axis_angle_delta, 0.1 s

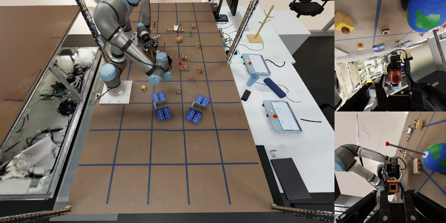R 320 -112 188, -34 94 -9, 26 0 -97, 31. L 309 -88 191, 40 -90 -16, 90 36 25, 57. Camera 434 -1131 991, -1 49 -87, 100 -1 -1

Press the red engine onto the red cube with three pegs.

right position: 0.0 0.0 0.0; gripper: 0.0
left position: 0.2 -0.4 -0.3; rotation: 0.10 0.99 -0.03 0.3; gripper: 5.7
